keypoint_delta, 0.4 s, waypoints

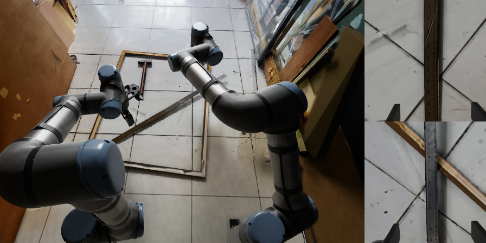R 94 889 852, 2 100 2, 60 0 -80, 88. L -249 896 596, 2 100 2, 60 0 -80, 87. Camera 1023, 2 84 55, 100 -2 0

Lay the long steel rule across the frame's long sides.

R503610502513500481486500516 L501611501487500517514500481
